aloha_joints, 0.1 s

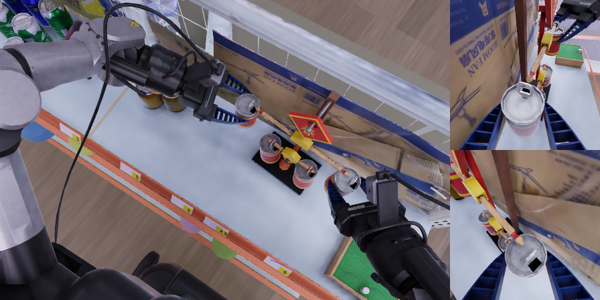R joints -37 -71 8 -128 -79 65 -78, 438 -139 185, 57 53 -63, 68 -73 -1, 52. L joints 54 152 28 -86 46 -59 37, 472 118 193, 23 -90 -38, -97 -25 0, 52. Camera 201 4 843, 25 15 -96, 52 -85 0
[0.939, 2.651, 0.492, -1.499, 0.796, -1.021, 0.650, 0.51, -0.639, -1.241, 0.136, -2.233, -1.370, 1.136, -1.366, 0.50]

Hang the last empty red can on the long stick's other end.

[0.939, 2.651, 0.492, -1.499, 0.796, -1.021, 0.650, 0.40, -0.644, -1.236, 0.132, -2.241, -1.350, 1.136, -1.354, 0.40]
